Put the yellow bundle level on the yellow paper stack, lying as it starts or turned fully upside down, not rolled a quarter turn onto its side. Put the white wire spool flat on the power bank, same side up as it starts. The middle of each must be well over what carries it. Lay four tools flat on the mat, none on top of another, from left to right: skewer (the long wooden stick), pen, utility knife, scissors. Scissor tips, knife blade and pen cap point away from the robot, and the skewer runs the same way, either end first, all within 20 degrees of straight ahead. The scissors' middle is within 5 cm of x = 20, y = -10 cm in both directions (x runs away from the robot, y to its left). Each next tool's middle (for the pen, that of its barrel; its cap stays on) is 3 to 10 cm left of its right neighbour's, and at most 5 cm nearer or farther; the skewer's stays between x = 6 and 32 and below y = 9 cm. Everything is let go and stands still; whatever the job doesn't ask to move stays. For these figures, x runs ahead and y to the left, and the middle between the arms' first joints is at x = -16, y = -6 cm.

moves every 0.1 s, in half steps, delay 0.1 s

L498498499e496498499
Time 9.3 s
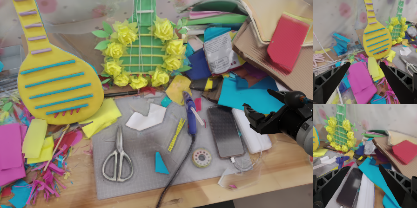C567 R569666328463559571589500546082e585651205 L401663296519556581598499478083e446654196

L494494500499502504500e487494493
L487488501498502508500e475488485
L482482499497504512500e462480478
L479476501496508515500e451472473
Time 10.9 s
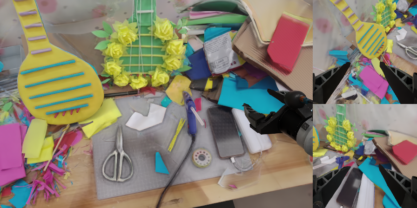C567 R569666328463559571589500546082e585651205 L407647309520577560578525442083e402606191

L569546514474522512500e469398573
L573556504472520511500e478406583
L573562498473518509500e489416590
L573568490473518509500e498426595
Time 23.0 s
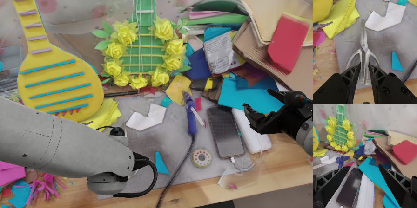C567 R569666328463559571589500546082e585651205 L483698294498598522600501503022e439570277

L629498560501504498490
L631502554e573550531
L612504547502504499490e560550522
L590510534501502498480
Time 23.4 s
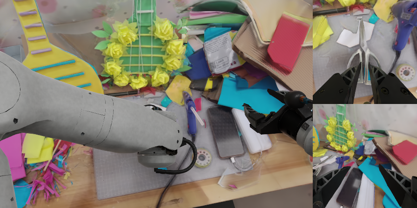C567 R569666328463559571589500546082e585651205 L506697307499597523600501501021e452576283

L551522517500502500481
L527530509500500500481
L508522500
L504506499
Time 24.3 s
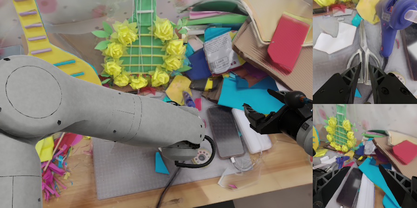C567 R569666328463559571589500546082e585651205 L516703311500597523600501498021e460584286

L498512493500500500490
L495506486500496500490
L493506480
L492506475498498499490
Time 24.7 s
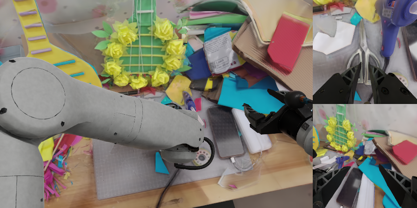C567 R569666328463559571589500546082e585651205 L516704310500597524600500498021e461585286

L490504475498496501490
L492504482
L495504488
L498504493
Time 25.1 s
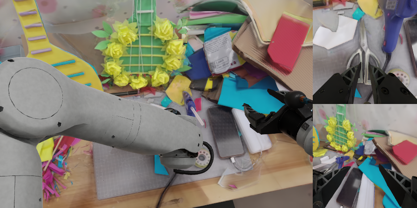C567 R569666328463559571589500546082e585651205 L515705308500597524600500500021e460585286

L498504493
L496504493
L496504493
L498502493
L498502493
L498502493
L498502493
L497502495
L497502495
L499502496
L499502496
L499502496
L497502495
L496502491
L493500486
L493500488
L497500497
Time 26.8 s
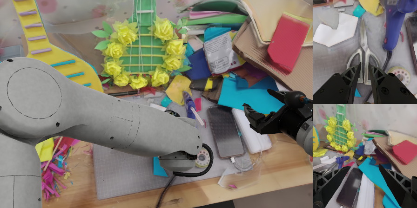C567 R569666328463559571589500546082e585651205 L515705305499597523600501500021e460585285

hold
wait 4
L498500501500502500514
L498500501500502500514
L499500502501500498511
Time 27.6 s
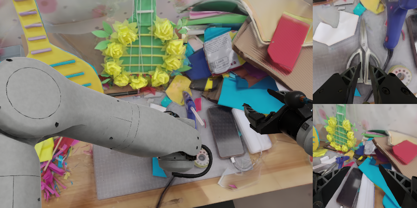C567 R569666328463559571589500546082e585651205 L514705305499597523600501500027e459585285

L505496503
L503498503
L504498501
hold
L501482496
L500466494
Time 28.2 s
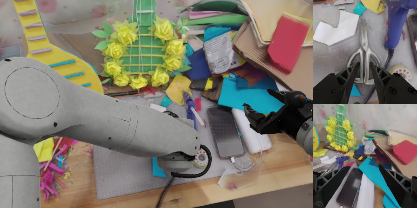C567 R569666328463559571589500546082e585651205 L514705305500597523600500500033e458584285

L480456497
L461454498
L422462507
L392472511
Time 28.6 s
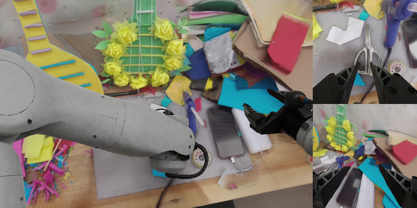C567 R569666328463559571589500546082e585651205 L509697304501597523600500499033e452577283

L368476515
L364474514
L362478514499500502500
L363482512
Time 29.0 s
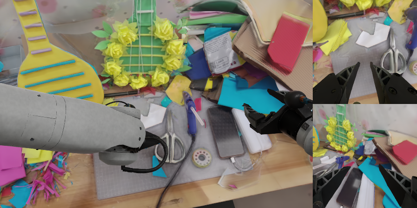C567 R569666328463559571589500546082e585651205 L484692306501597522600500498033e435568275

L361486510495510503494e422472434
L362490508489520501494
L359494511489518501490
L357496510491518504493
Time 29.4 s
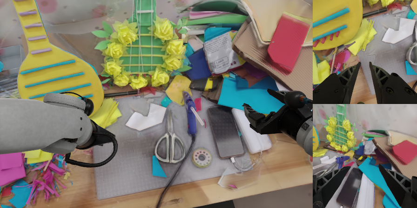C567 R569666328463559571589500546082e585651205 L458691306503599516599500485027e421563263

L374506509491518504491
L390516509491518504494
L433526505493510502500
L467534502
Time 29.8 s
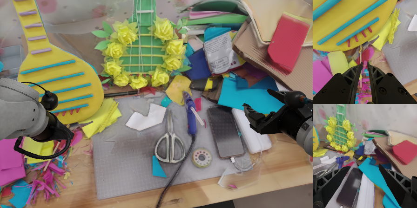C567 R569666328463559571589500546082e585651205 L435692308503600509596500471017e415563257

L491524496
L497510497
hold
hold
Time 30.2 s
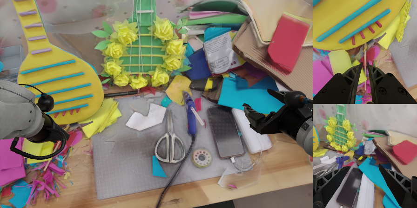C567 R569666328463559571589500546082e585651205 L432696308502600508596500471017e415566259

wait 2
L503518497500500500492
L505536495500500500492
L503538495
L501534498
L500518500
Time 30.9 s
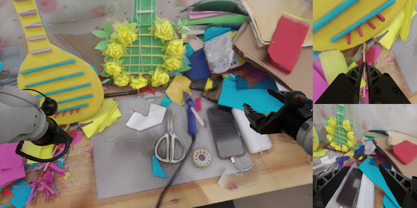C567 R569666328463559571589500546082e585651205 L433701308503600508596500472009e416569261

L501508498
L499500502500500500492
L499500502500500500492
hold
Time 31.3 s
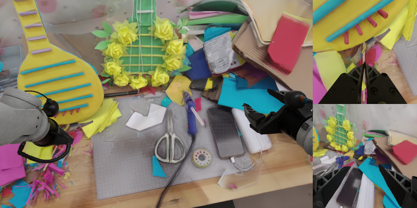C567 R569666328463559571589500546082e585651205 L433703308503600508596500471004e416571262

hold
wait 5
L495498486
L491496471
L495488462
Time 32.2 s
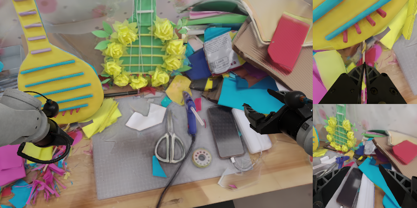C567 R569666328463559571589500546082e585651205 L433703306503600508596500471004e415570261

L502482459
L522468471
L535456478
L564472492506482500498
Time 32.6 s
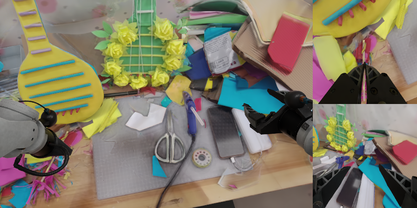C567 R569666328463559571589500546082e585651205 L435699299502600508596500471004e413567257

L588494502511466499498
L615510497511460497498
L625518495511456497498
L606522488507464498498
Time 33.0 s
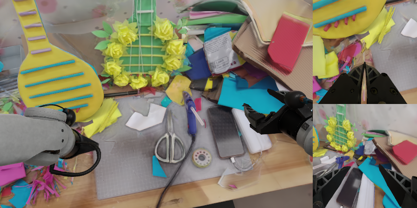C567 R569666328463559571589500546082e585651205 L453697301499598518600501498004e416568260

L580522488503474497498
L546532489501488498498
L527540492e540518537
L510536494e538506530
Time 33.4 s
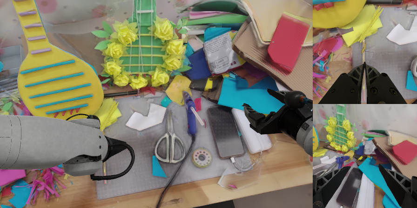C567 R569666328463559571589500546082e585651205 L468703300498598521599499515004e422575269

L499526496
L497514497
L499506498
hold
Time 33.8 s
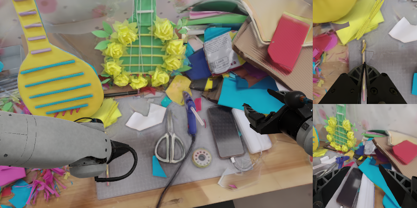C567 R569666328463559571589500546082e585651205 L468706300497598520599500514004e426576272

hold
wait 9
L499502498500498500515
L499502498500498500515
L499502496500500500511
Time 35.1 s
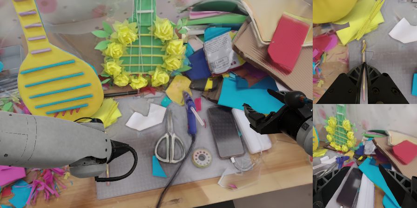C567 R569666328463559571589500546082e585651205 L468706300497598521599500514011e426576272

L499502496
L497502495
L497502495
L499502498
L499484496
L500466492
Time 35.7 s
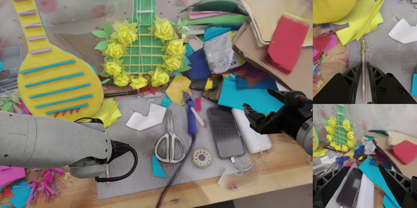C567 R569666328463559571589500546082e585651205 L468706300497598521599500514017e426576272

L502456507499506502500
L505458520501512502500
L511464544504536509500
L516470560504558516500e558456523
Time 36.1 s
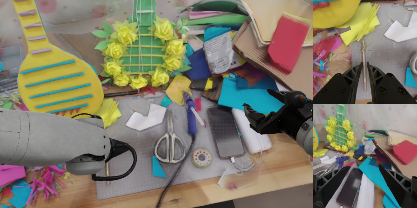C567 R569666328463559571589500546082e585651205 L469699301497598519600503501017e429570272

L519476586506572518500e577458530
L519478596505580522500
L519478602505582522500
L520480600505582522500
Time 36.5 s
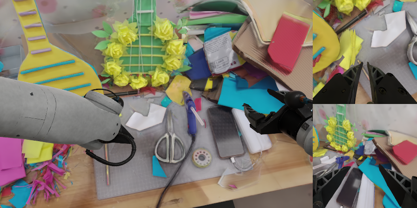C567 R569666328463559571589500546082e585651205 L472696315496597522587514454017e440564277

L520480600505582522500
L521482596505582522500
L515486585505574522500
L513494569503570519500
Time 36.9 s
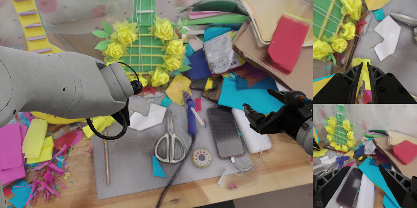C567 R569666328463559571589500546082e585651205 L476693334496596527542526413017e453564280

L512504551503546513500
L507510537502522507500
L508522527499510502500
L502530523
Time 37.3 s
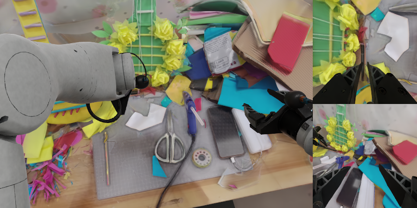C567 R569666328463559571589500546082e585651205 L478694344496596529514529405017e460566282

L503520511
L503508503
hold
hold
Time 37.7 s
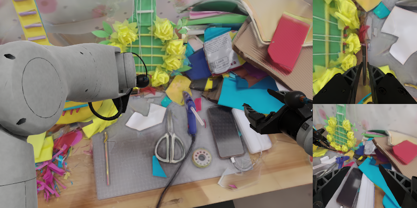C567 R569666328463559571589500546082e585651205 L478698346496596529513529405017e462571284

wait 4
L499508504
L498520506500498500500
L497534505
L497542505
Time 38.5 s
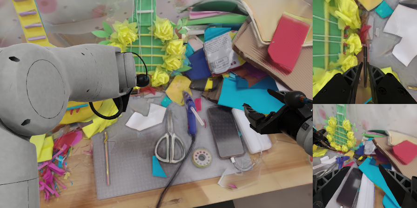C567 R569666328463559571589500546082e585651205 L478700348496596529514530405017e462573284

L497534503
L500524500
L500512500500500500483
L501506498500500500483e510500501
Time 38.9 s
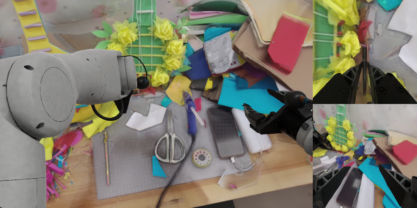C567 R569666328463559571589500546082e585651205 L478705349496596529514529405014e463578285

L499502498500500500490e510498501
L498502499500500500490
L498502499500500500490
hold
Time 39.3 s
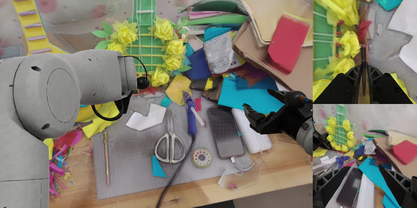C567 R569666328463559571589500546082e585651205 L478705349496596529514529405011e464578285

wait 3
L502490492
L504480485
L517474484
L530470487
L556468500
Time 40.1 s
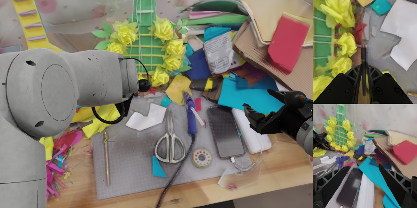C567 R569666328463559571589500546082e585651205 L479703345496596528514529405011e465575285

L576468511
L564474506502494501490
L540480496502488501490
L522478473501466498490
